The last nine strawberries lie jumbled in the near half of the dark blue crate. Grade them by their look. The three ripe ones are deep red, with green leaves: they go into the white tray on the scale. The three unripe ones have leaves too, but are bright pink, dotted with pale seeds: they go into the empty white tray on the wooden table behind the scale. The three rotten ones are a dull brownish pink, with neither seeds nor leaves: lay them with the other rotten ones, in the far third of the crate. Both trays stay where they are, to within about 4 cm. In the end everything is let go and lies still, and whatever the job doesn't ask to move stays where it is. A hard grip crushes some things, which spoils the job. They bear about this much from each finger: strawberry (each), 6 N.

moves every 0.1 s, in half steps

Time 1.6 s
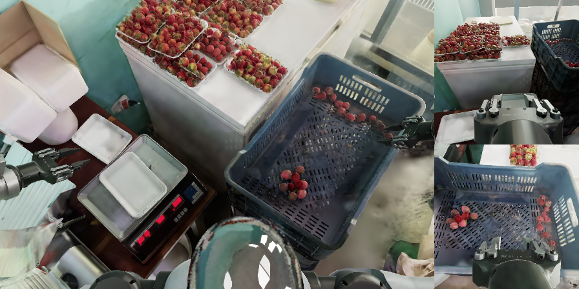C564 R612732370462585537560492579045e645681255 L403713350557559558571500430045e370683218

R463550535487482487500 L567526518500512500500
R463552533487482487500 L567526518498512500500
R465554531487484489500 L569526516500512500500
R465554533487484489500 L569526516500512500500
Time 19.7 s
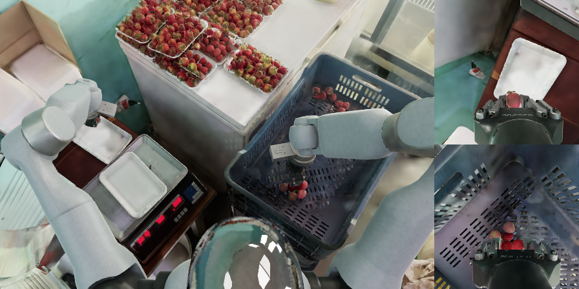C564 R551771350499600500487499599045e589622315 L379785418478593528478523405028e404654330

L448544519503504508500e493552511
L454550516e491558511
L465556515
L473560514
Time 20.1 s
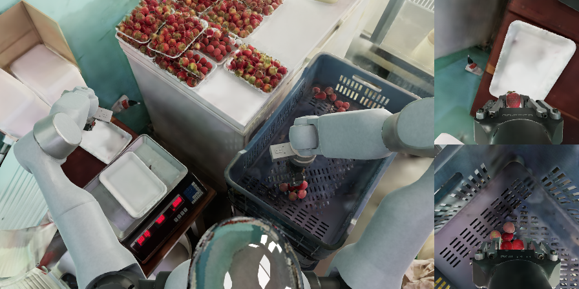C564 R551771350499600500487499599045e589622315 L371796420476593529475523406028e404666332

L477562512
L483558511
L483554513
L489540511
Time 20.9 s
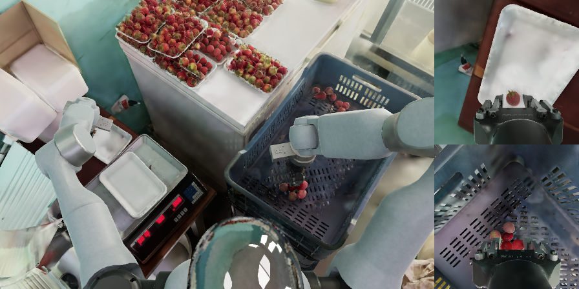C564 R551771350499600500487499599045e589622315 L367811422476593529476523406042e406681335

L502498504
hold
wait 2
L504478498
L507458495
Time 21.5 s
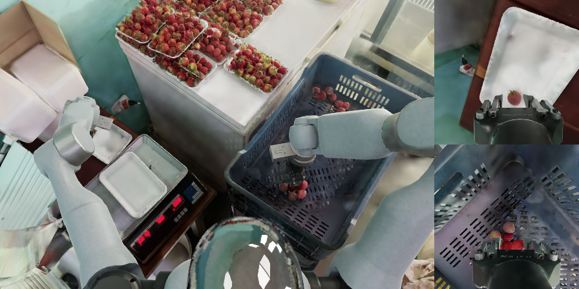C564 R551771350499600500487499599045e589622315 L368809422476593529476523406043e405679335

L507440495
L511442489
L517440489
L517442489
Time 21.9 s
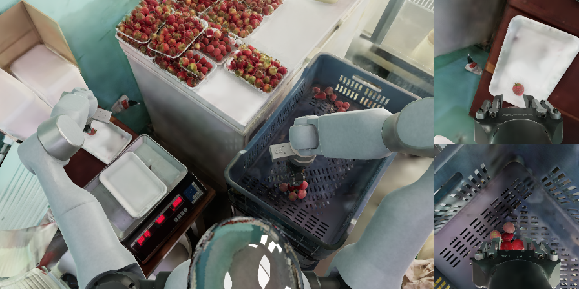C564 R551771350499600500487499599045e589622315 L370796421476593529476524406043e403667333

L511466491e485468485
L507472493e485474485
L511468493
L512460501
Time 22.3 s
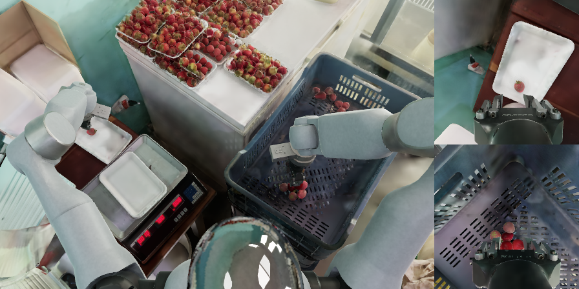C564 R551771350499600500487499599045e589622315 L372790420476593529476523406043e401662330

L506476497
L503484492
L503484494
L502482496
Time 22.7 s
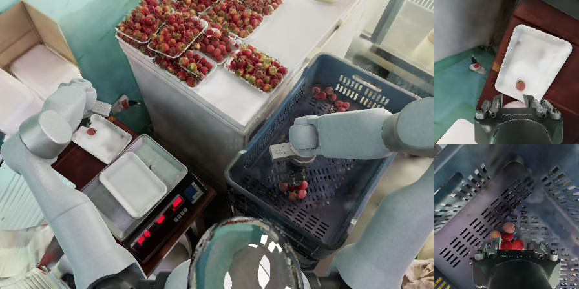C564 R551771350499600500487499599045e589622315 L374785420476593529476523406043e401658329

L500486496
L500492496
L498492496
L500490496
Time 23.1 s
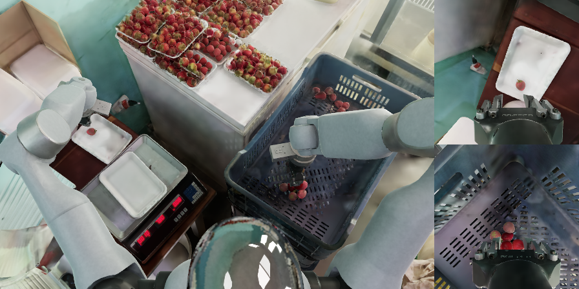C564 R551771350499600500487499599045e589622315 L374783420476593529476523406043e401656328

L500488498
L500490498
L498494498
L498498498
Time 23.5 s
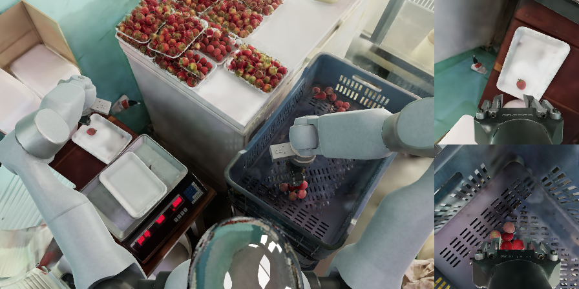C564 R551771350499600500487499599045e589622315 L375781420476593529476523406043e401655328

L496500496
L496500498
L496498498
hold
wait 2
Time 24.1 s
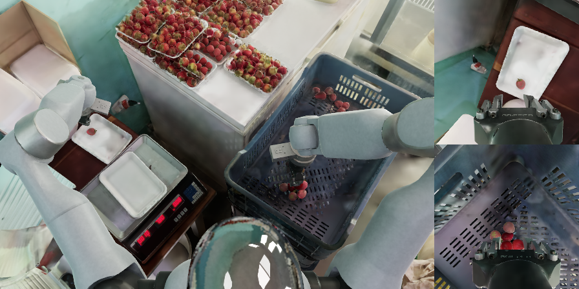C564 R551771350499600500487499599045e588623316 L374781420476593529476523406043e401655328

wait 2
R491522493
R483544488500502500500
R485536485
R491532489
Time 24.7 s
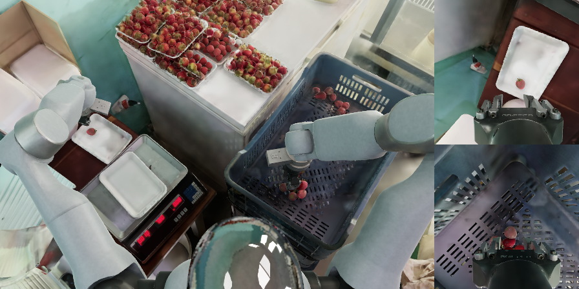C564 R548777349499600501488499599045e587626320 L374781420476593529476523406043e401655328

R494534495
R497528494
R498524496
R498524500
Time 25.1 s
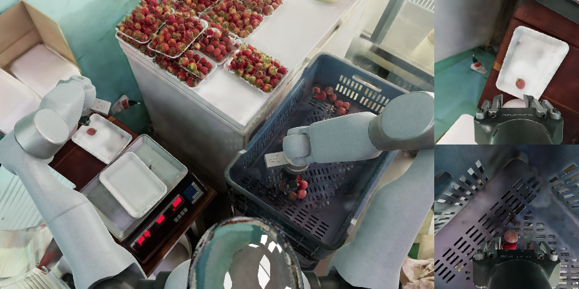C564 R548782349499600501488499599045e587630323 L374781420476593529476523406043e401655328

R498522498
R500518498
R500510500
R500510498500500498495
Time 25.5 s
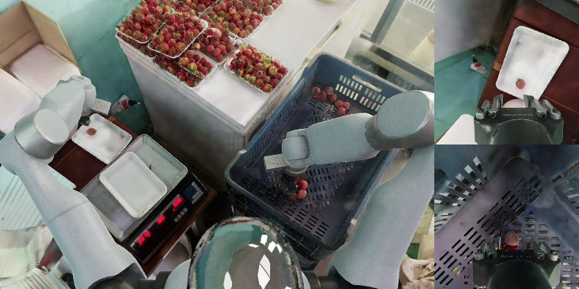C564 R548785349500600501488499599044e586632325 L374781420476593529476523406043e401655328

R502512500500500498495
R500514498498500500495
R498514500500500500495
R498510500500500500495
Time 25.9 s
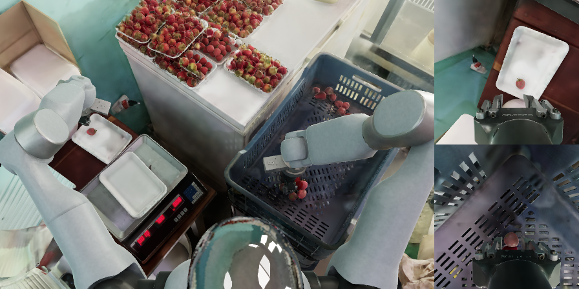C564 R548788349500600501488499599038e586634326 L374781420476593529476523406043e401655328

R500506496498500500495
R500502498500500500495
hold
hold
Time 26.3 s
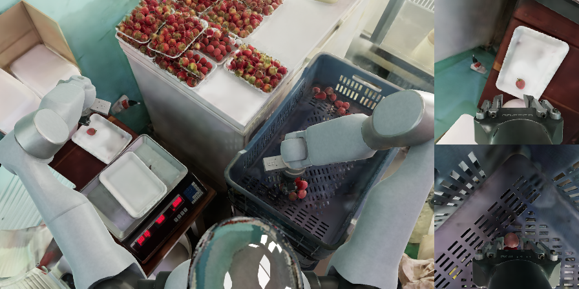C564 R548788349500600501488499599033e586634327 L374781420476593529476523406043e401655328

hold
hold
R500500498498500500505
R500500500498500500505
R500500502500500500496
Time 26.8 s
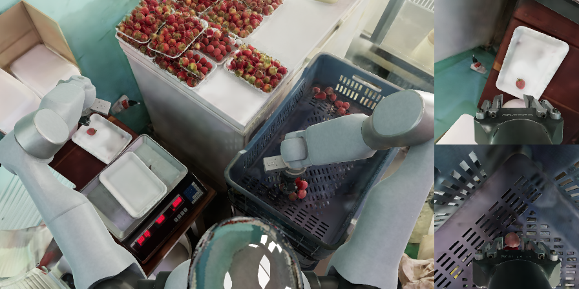C564 R548788348500600500488500599035e586634327 L374781420476593529476523406043e401655328

R498500502500500500494
R498500500500500500495
hold
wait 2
R500500500500500500505
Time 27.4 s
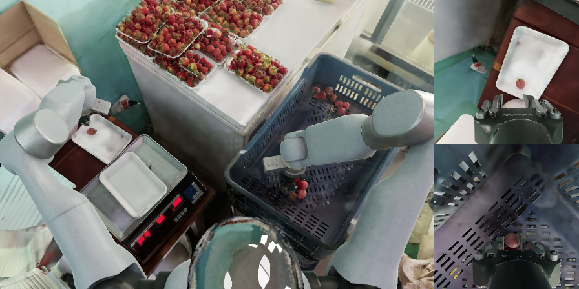C564 R548788348500600500488500599031e586634327 L374781420476593529476523406043e401655328

R500500500500500500505
R500500500500500500496
R500500500500500500494
R500500500500500500495
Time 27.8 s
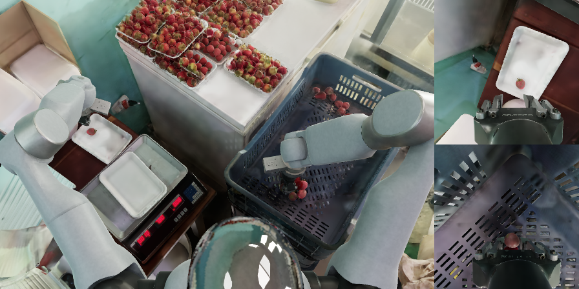C564 R548788348500600500488500599029e586634327 L374781420476593529476523406043e401655328

hold
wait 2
R500482500
R500464500
R500440502
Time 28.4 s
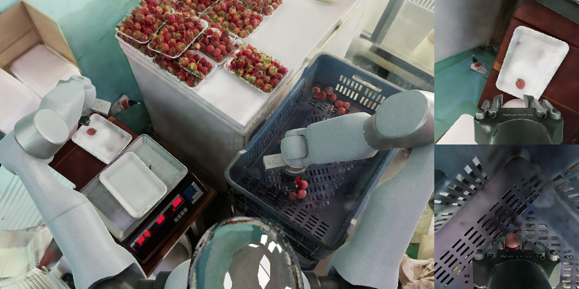C564 R548785348500600500488500599029e586632325 L374781420476593529476523406043e401655328

R500428500
R500416502
R500410502
R500444504
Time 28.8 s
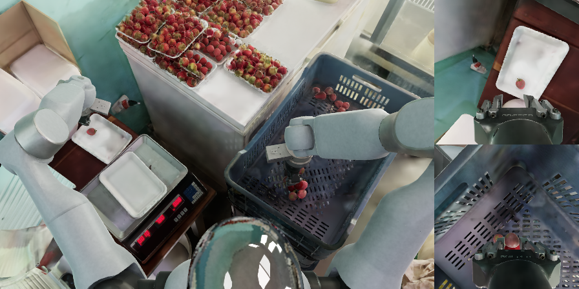C564 R548768348500600500488500599029e587621315 L374781420476593529476523406043e401655328

R500480504
hold
hold
hold
R516500524 L527492490500496496507
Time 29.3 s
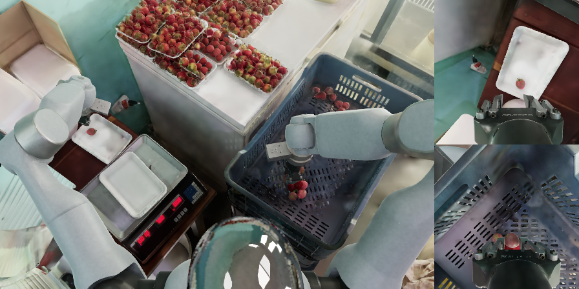C564 R548767349500600500488500599029e587620313 L374781420476593529476523406043e401655328

R532502547502500498500 L552482479499494492507
R544502566506502497500 L571478474497494488505
R544502564 L571480472497494488500
R544502564504500498500 L569482472495492488500
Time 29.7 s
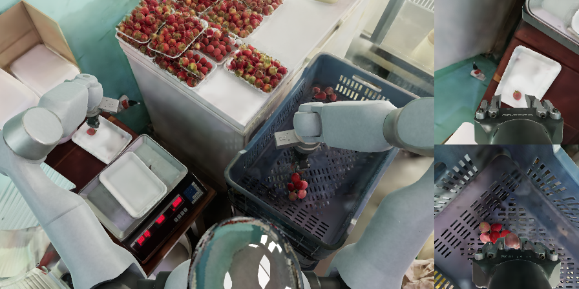C564 R556767360501600502488498599029e588622315 L386777414481595526483523404050e400648324

R546502566504500496500 L569480472495492488500
R545502562504502496500e517522514 L568478476497494488500e486482481
R544502566e519526514 L571478474497494488500e484484478
R540502564504500498500 L569480472497494488500
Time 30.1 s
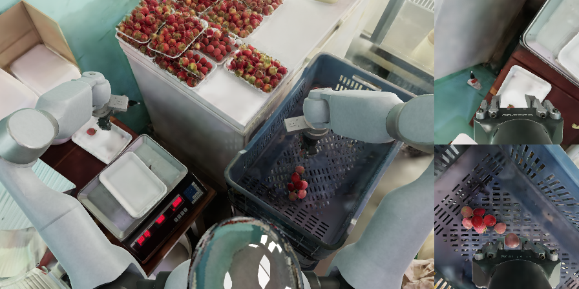C564 R564767372503600505488496599029e591626317 L399772409488597523491522403050e398644321

R542502568506500497500 L571478474497494488500
R544502564 L569478472497492488500
R544502564504500496500 L569478472497492488500
R546502566 L569478472497494488500
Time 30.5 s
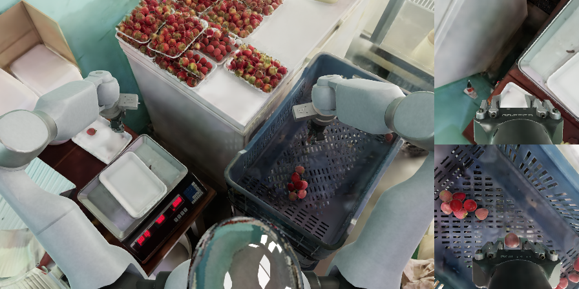C564 R572768385505600508487493599029e591629321 L412768404495598521499521402050e397641318

R545502562504500496500e508530519 L569478474497494490500
R546502564e510532519 L569478472497494490500
R540502564504502498500 L569478472497494488500e487496487
R542502566 L569478472497494488500e487498487
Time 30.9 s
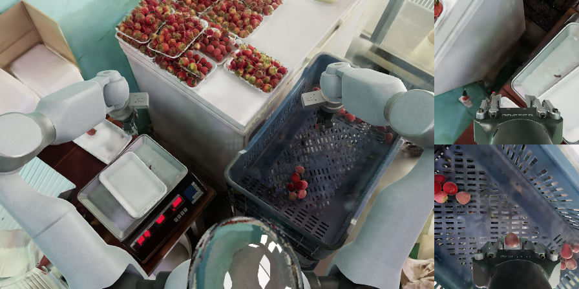C564 R580768397506599510487491599029e592635324 L425763398501598519505518402050e396638315

R544500564504500496500 L567478472495492488500
R546500566504500496500 L571476474497494488500
R544502564504500496500 L566476476497494488500
R546508564505500494500 L567478474497494488500
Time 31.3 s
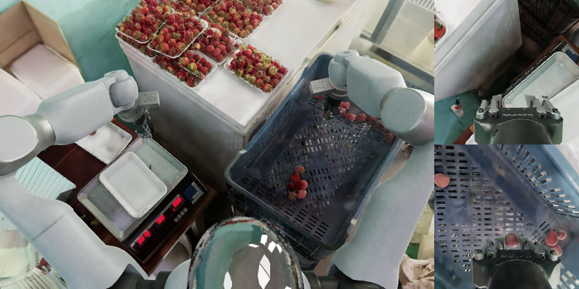C564 R588769409508599512487489599029e591642329 L438759393509598516512515402050e395637314

R544514564505500494500 L567478474497492490500
R541528556e502558526 L569478474497492490500e514476495
R536542549e504568526 L569476474497494488500e520472496
R523554536 L563476473499496490500
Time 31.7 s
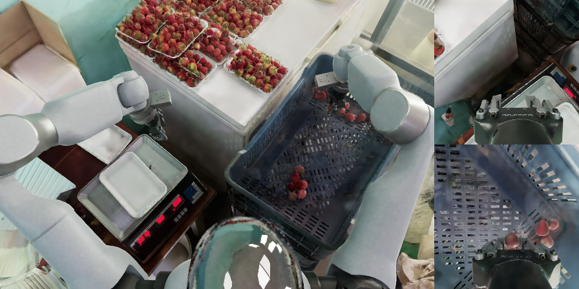C564 R595774419510599513487488598029e590651334 L450755388515598515519512402050e397634313

R518556528 L561480473497494490500
R509546515 L567478472497494490500
R501536508 L565476474499492490500e526468496
R500516504502500500516 L567476472497494488500e535460495
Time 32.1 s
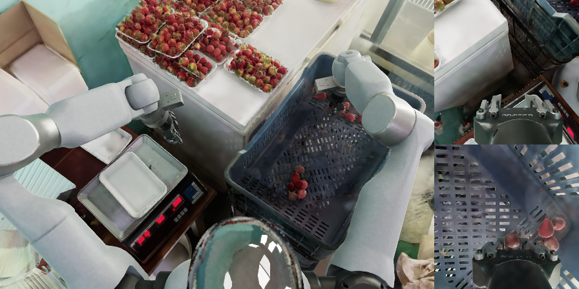C564 R598783421510599513487488598031e589660337 L464750382523596514526508404050e399630311

R498506504502500500516 L561478473497494490500
R500500504502500500512 L560480475497492490500
L567478472497494490500e526474496
L567476472499494490500e537464495
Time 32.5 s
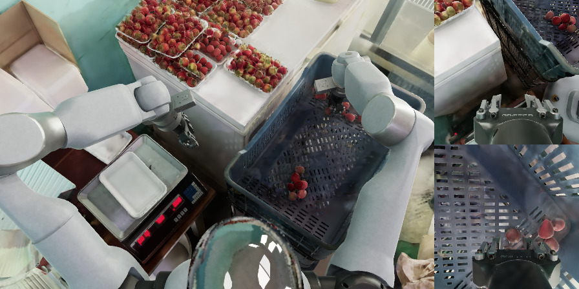C564 R597784422510599514487487598044e589660337 L477745377530594513532503405050e404626311

L561478473499494492500
R500476500 L561480471497494490500
R500452500 L565478474497494490500e533472495
R495446490497506506500 L565478474497494490500e543464492
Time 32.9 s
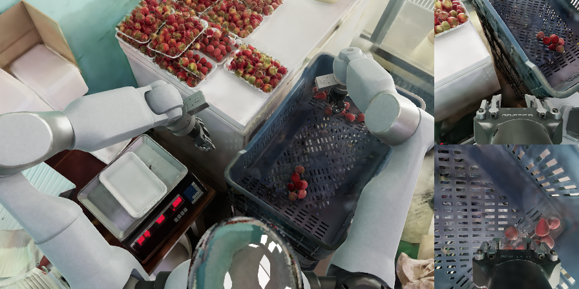C564 R597778422509599514488487598044e590657335 L490741372537592513537498407050e409621310

R490456477495512510500e530476479 L560478475499494490500
R485464467495518516500e538478475 L559482473497492490500
R477464462494522520500 L565480470497494490500e537474493
R478464458494522522500 L567484470497494490500e545472494
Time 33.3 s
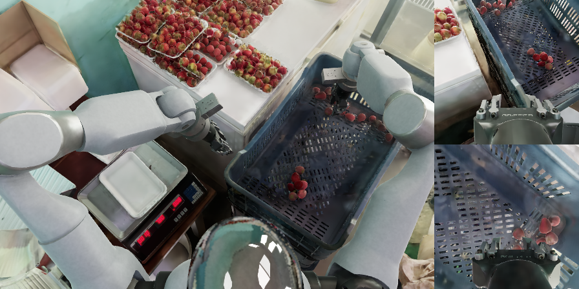C564 R594771416501599510500490599044e596653331 L501737367543590513542493409050e414617309

R478466458492522521500 L563488473499494490500
R478466456492522519500 L565498472497492488500
R478466458494522520500 L569504470497492488500
R479470460494520518500 L565516468495490493500e538500519
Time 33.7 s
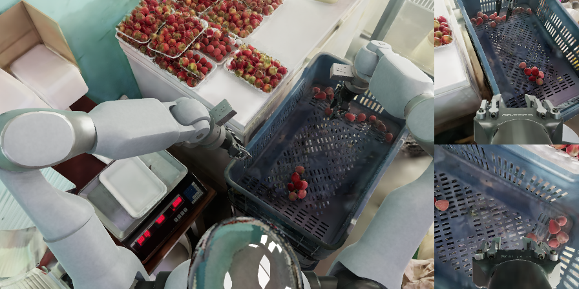C564 R590765407488599506518496598044e603648325 L514736362549586515547488413050e419615310

R483474466495516516500 L565522468492486499500
R484480473495512514500 L563530469492484501500
R488484479497510510500 L559536471494484503500
R493492487497506506500 L553544473492484503500e532536549
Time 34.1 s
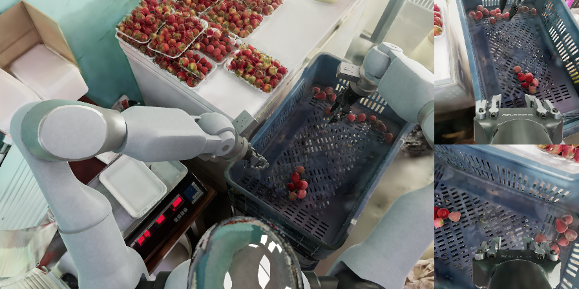C564 R587760402480598505528501596044e608646320 L526741357547587516558484420050e431615314

R496496498 L552546475492484503500e521554560
L552548479492484501500
L556546481494484501500
L550550482494484503500e533562555
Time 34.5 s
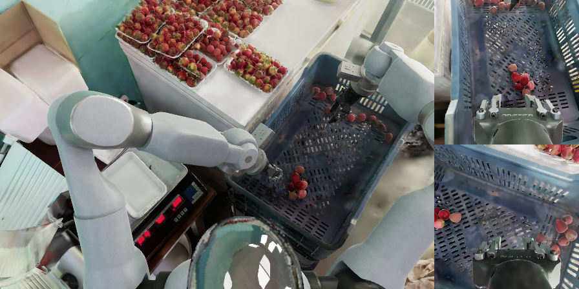C564 R587760402479598505528501596044e609646320 L537752352542589517569482429050e439624325

L550550482494484503500e523578560
L533528487494490499500
L531522489496492500500
L531528493496488500500e511558535
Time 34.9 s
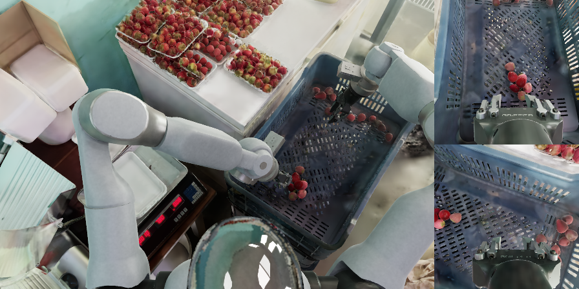C564 R587760401479598505529502596044e609646320 L543759349539590518575481436050e443635333

L533532487496490502500e504574541
L521516494496494500500
L520510496498496498500
L518514496498494500500e496552522
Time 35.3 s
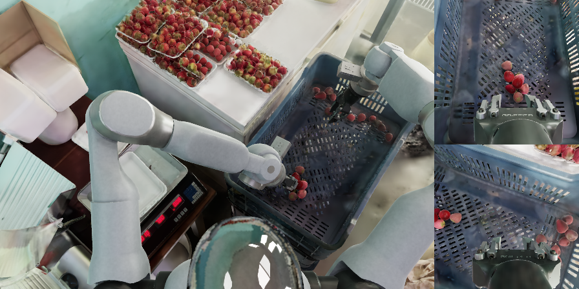C564 R587760401479598505528502596044e609646320 L547763347537591518577480440050e443644338

L519516494496494502500e492566525
L516512495496496498500
L514506501498496498500
L510506499e491550515
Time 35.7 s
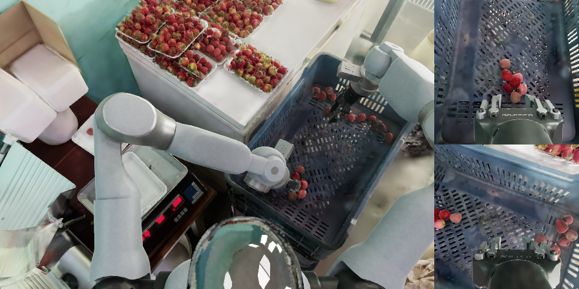C564 R587760401479598505528502596044e609646320 L549766346537591518579479442050e443653341

L510506499e486562517
L510510495498496500500
L512506497
L510504497498498500500e491552509
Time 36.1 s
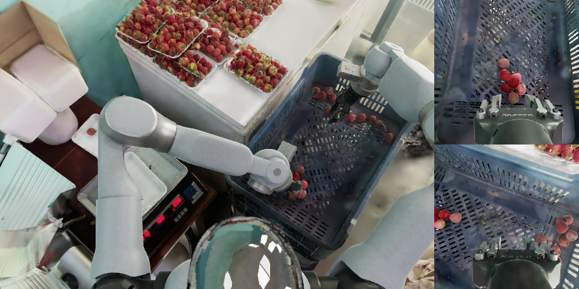C564 R587760401479598505528502596044e609646320 L551767346536592518580480443050e442660343

L504502500e485550509
L504502500
L504498502
hold
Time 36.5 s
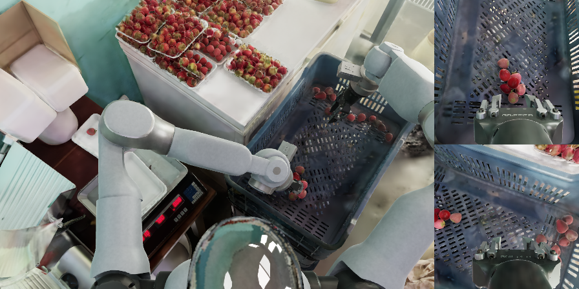C564 R587760401479598505528502596044e609646320 L551767346536592517580479444050e440666344

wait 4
L515514515
L527528531500498500500
L518522526e503556506
L512524519e495562506
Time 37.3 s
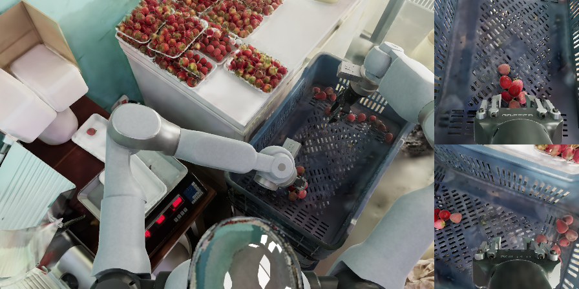C564 R587760401479598505528502596044e609646320 L555771350536592518581479444050e443672345

L517530512
L513524507
L508520505
L508520505e504524500
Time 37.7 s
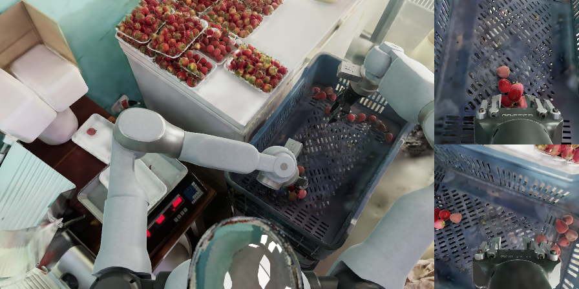C564 R587760401479598505528502596044e609646320 L557776352536592518581479445050e445678346

L506522503e504524500
L506516501
L506508501
L504510500498500500495
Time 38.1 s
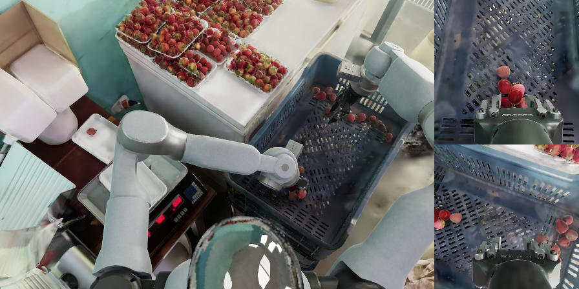C564 R587760401479598505528502596044e609646320 L558778352536592518581479445050e445681346

L504512500498500498495
L504514502500500500495
L502512502500500500495
L504510502500500500495
